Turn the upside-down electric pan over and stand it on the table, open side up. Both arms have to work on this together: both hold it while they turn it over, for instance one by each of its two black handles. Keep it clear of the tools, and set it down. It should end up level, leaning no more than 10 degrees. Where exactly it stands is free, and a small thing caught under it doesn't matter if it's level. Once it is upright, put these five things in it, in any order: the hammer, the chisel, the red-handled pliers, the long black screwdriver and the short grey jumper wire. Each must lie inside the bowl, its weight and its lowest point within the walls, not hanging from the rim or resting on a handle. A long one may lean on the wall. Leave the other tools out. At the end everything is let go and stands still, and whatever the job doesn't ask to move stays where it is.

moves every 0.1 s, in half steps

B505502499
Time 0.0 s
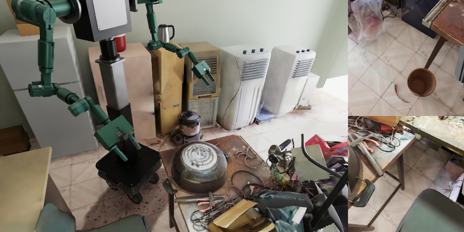C534 R451666424563566458445501417080e343618491 L570672622560569460444501417080e466618693 E500552

B509504498
B514505498
B517506498
B518507498
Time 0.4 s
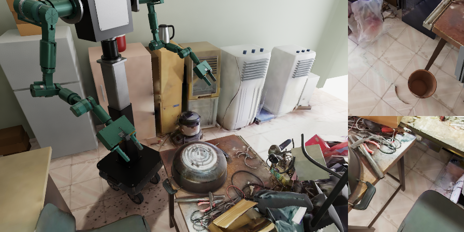C534 R454666423563566458444501417080e345618490 L573672621560569460444501417080e469618692 E500552

B518507498
B518507498
B517507498
B517507498
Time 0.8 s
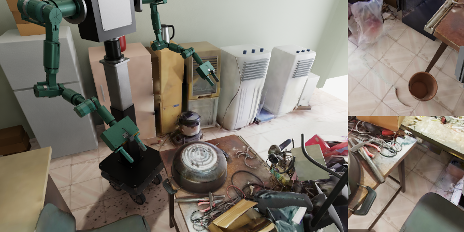C534 R458666422563566458444501417080e350618489 L578672619560569460444501417080e475618690 E500552

B517507498
B517507498
B518507498
B518507498
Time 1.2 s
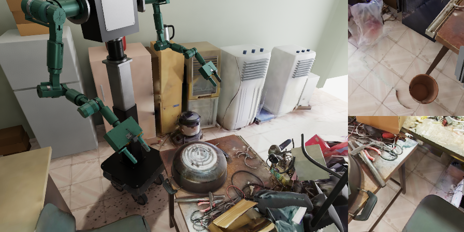C534 R462666420563566458444501417080e354618489 L583672618560569460443501418080e480618689 E500552

B518507498
B518507498
B517507498
B517507498
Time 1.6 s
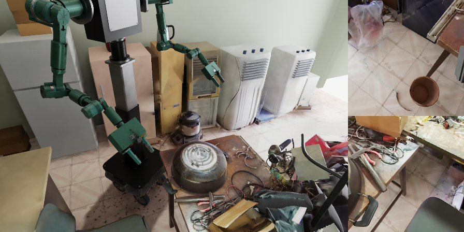C534 R467666419563566458444501417080e359618488 L588672616560569459443501418080e485618688 E500552

B517507498
B517507498
B518507497
B518507498
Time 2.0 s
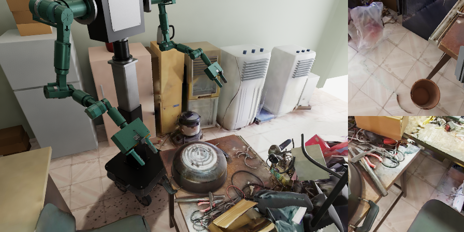C534 R471666418562566457443501418080e363618487 L593672614560569459443501418080e491618686 E500552

B518507498
B518507498
B517507498
B517507497
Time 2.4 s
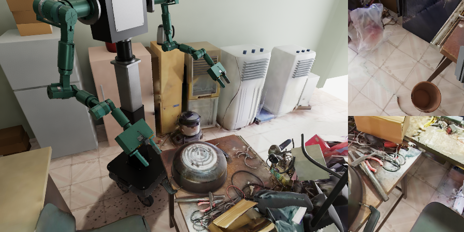C534 R475666416562566457443501418080e368618486 L598672612560569459442501418080e496618685 E500552

B517507498
B517507498
B518507498
B518507498
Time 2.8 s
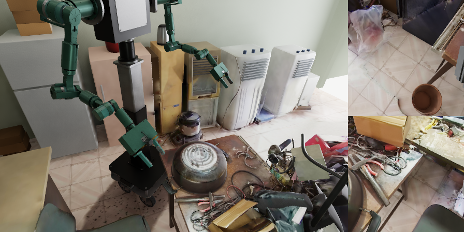C534 R479666415562566457443501418080e373618485 L603672610560569459442501418080e501618683 E500552

B518507498
B518507498
B517507497
B517507497
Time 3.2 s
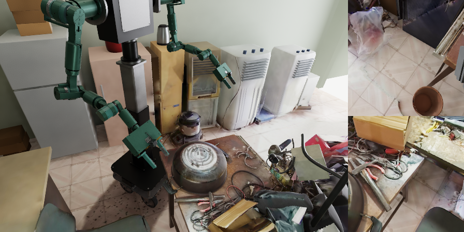C534 R483666413562566457442501418080e377618484 L608672608559569458442501419080e506618682 E500552

B517507498
B517507498
B518507498
B518507498
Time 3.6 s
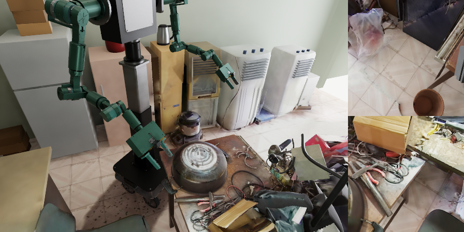C534 R488666412562566456442501419080e381618483 L613672606559569458441501419080e512618680 E500552

B518507498
B517507498
B517507498
B517507498
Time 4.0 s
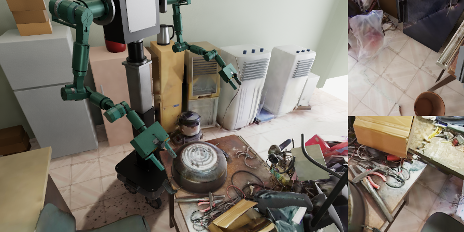C534 R492666410562566456442501419080e386618481 L618672604559569458441501419080e517618679 E500552

B517507498
B518507497
B518507497
B518507498
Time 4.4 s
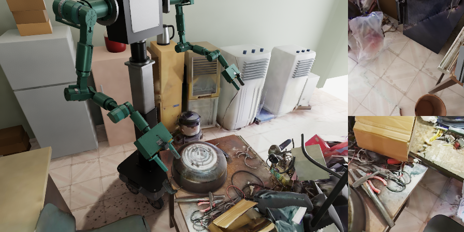C534 R496666409561566456441501419080e390618480 L623672602559569458441501419080e522618677 E500552

B518507498
B517507498
B517507498
B517507498
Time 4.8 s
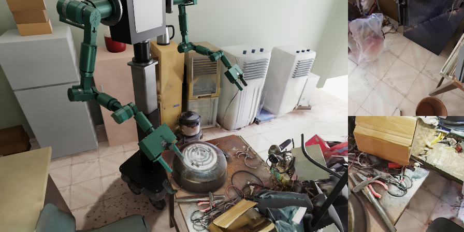C534 R500666407561566456441501419080e395618479 L628672600559569458441501420080e527618675 E500552

B517507498
B517507498
B518507498
B518507497
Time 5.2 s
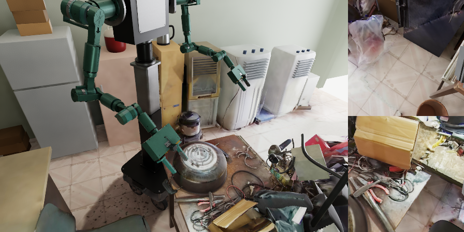C534 R504666406561566456441501419080e399618478 L633672598559569457440501420080e532618674 E500552

B518507498
B518507498
B517507498
B517507497
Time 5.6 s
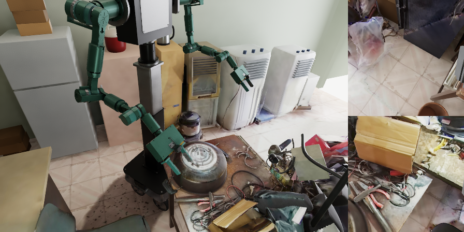C534 R509666404561566455440501420080e404618477 L638672596558569457440501420080e538618672 E500552

B517507497
B517506498
B513505499
B508503499
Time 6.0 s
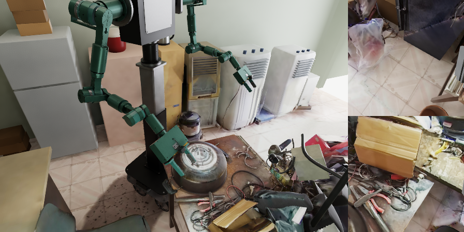C534 R512666403561566455440501420080e408618476 L642672594558569457440501420080e542618671 E500552

hold
hold
hold
hold
R497508500501500502500e502500499
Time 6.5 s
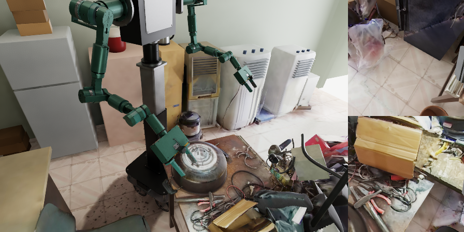C534 R513667403561566455440501420080e409618476 L643672594558569457440501420080e543618670 E500552

R492532499508502504500e508500494
R486562498514504510500e516498488
R478588501520504515500e523498484
R470606506527506517500e529496479
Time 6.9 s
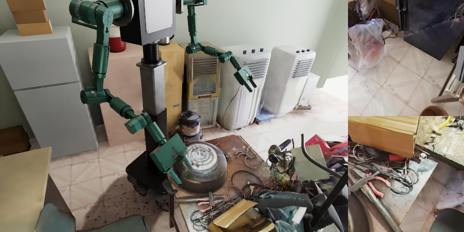C534 R509683404553576463438506422080e412618473 L643672594558569457440501420080e543618670 E500552

R464614516532508517500e533496477
R458620527536508519500e536494474
R453616538538508519500e539492472
R454606550539510517500e540490474
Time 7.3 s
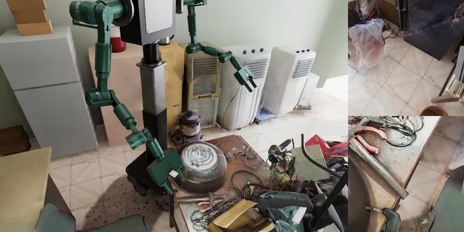C534 R499708411539590483431517429080e420617468 L643672594558569457440501420080e543618670 E500552

R457594560539510517500e539490475
R456582569539508517500e537488473
R460564568537508513500e533488477
R469546564531508510500e528490480
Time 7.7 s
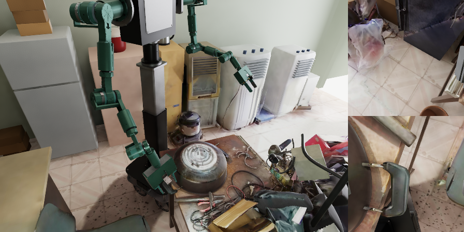C534 R489725425528596507424527440080e427614463 L643672594558569457440501420080e543618670 E500552

R475534557526508509500e521492485
R483522542519506506500e516494488
R490510524510502503500e508496494
R499502508e500500500
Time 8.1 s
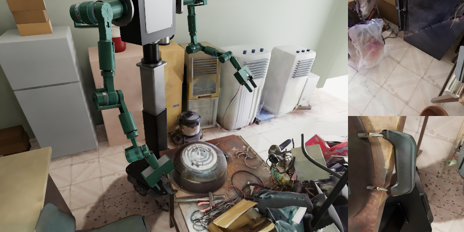C534 R486729433525595518421531446080e431613461 L643672594558569457440501420080e543618670 E500552

hold
hold
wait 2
L495506489498502501500e501500494
L478522459497504507500e504500482
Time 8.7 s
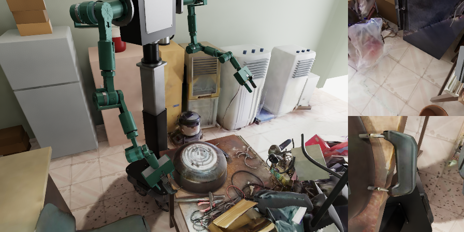C534 R486729433525595518421531446080e431613461 L641674593557570456439500421080e543618669 E500552

L455544424497508512500e509502464
L433556388493512517500e509500447
L412566366492516520500e511498436
L398564354492518520500e513494425
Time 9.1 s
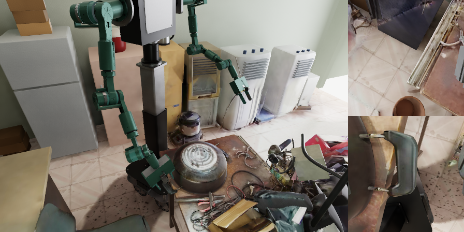C534 R486729433525595518421531446080e431613461 L628685572545574449433490426080e545618660 E500552

L385562353493518522500e512490417
L381556357498520521500e515484411
L387548372500518517500e515478411
L398542391500516514500e512474413
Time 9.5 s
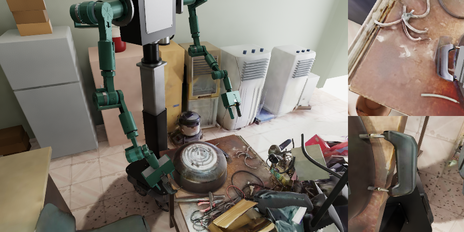C534 R486729433525595518421531446080e431613461 L600700539523578443426476438080e548614639 E500552

L413530410503514510500e510472417
L432522428505512507500e508470425
L449518446505510504500e505470435
L468510462504506502500e504474448
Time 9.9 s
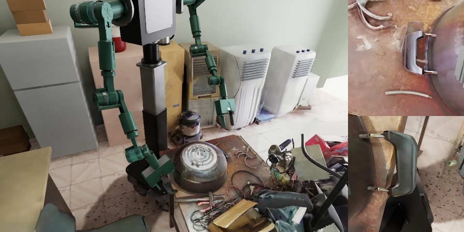C534 R486729433525595518421531446080e431613461 L586705526514581444422474443080e550609625 E500552

L480504475503504500500e500480463
L491502487e501488477
L498500494e501494492
hold
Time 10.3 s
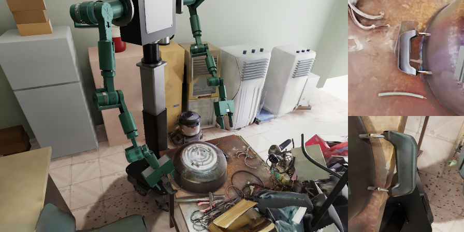C534 R486729433525595518421531446080e431613461 L584706523514582444421475444080e550606620 E500552

hold
hold
hold
R500500500500500500482 L500510493505502504462
R500500500500500500482 L502518486507504507462
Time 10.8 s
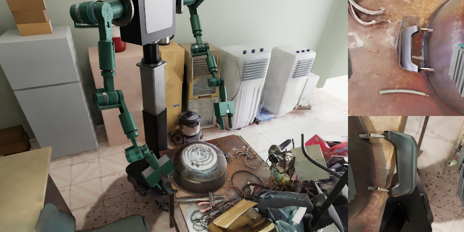C534 R486729433525595518421531446068e430614461 L584708523511584447421475444065e551604616 E500552

R500500500500500500490 L506518481507502510471
L507514475506502508482
R498506501 L505518479506502505493
R487508502507496493500 L504522485507504507500
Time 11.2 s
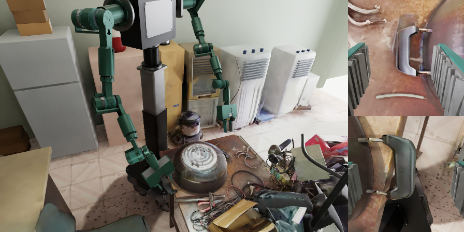C534 R487730432527594519423533446063e426621462 L585711519506587451421474445043e555601605 E500552

R477506502514492485500 L506524484509504509500
R476502500513492484500 L507520475507502507500
R475500506513492484500 L507520478507504507500
R472500515516490484500 L507520483507504507500
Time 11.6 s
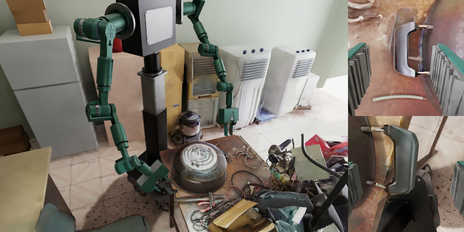C534 R483732432537589528430546445063e419630460 L586715515500589455421473445042e561602598 E500552

R471500518517490486500 L508518484506502505500
R482494516510494493500 L505514489505502504500
R489490513503496498500 L504510495
R481494518510490493500 L503512493502502503500
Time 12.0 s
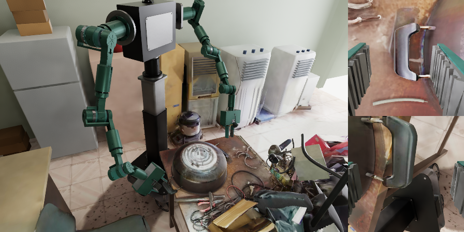C534 R480734433543583535437556446063e414639458 L587717513497591458421472446042e565606596 E500552

R475496523515488487500 L502516489506504505500
R473500521517488486500 L505518489505502504500
R480496517511490492500 L506512491505502504500
R483496517511490492500 L505514489505502507500e522532497
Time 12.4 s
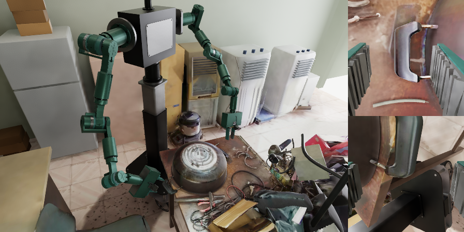C534 R477735435549575545446567448063e411646455 L587720511494592461421472446042e567611594 E500552

R474500526516486488500 L505516487505502507500e520538500
R474500526516488488500 L503516488506502505500e519538499
R477500523515488490500 L505516489506504505500e518536497
R479500525516486491500 L506516491505504504500e518536497
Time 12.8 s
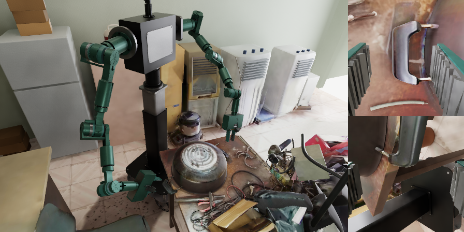C534 R473738438554564555456577453063e410654451 L588723510490593464421471446042e570617592 E500552

R480498524516486491500 L506514491505502504500e516536498
R479498522514488492500 L503512490505502504500e516534498
R481496518509490496500 L503508493e517528500
R481496518509490496500 L503508493502500503500e517528500
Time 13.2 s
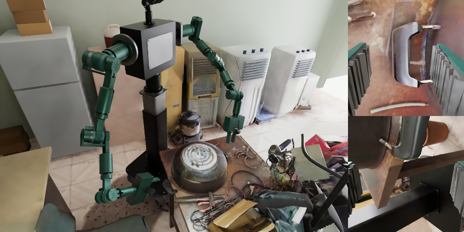C534 R472739439556556561463583458063e410662448 L588724508488593467421470446042e572623591 E500552

R481496521511488495500 L503510493504502502500
R481498518511488495500 L504512495
R481498518512490496500 L503510493502500503500
R483492517507490500500e485532503 L502506496
